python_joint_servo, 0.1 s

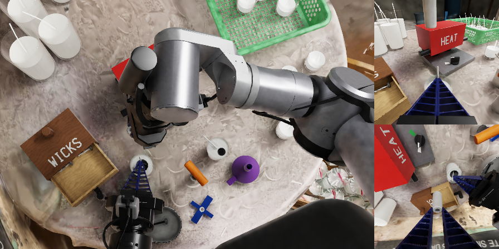R joints -62 -19 39 -91 -56 94 73, 376 61 197, 5 27 -96, -99 16 -1, 18. L joints -10 44 -73 -95 -94 46 -38, 322 83 73, 86 -47 -19, -47 -88 0, 2. Camera 184 30 1044, 18 -8 -98, -41 -91 0
right.servo_j([-1.079, -0.331, 0.674, -1.596, -0.973, 1.634, 1.274])
right.gripper.move(0.018)
left.servo_j([-0.176, 0.765, -1.266, -1.660, -1.635, 0.806, -0.660])
left.gripper.move(0.002)

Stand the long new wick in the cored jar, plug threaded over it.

right.gripper.move(0.000)
left.servo_j([-0.176, 0.762, -1.266, -1.658, -1.637, 0.808, -0.664])
left.gripper.move(0.000)
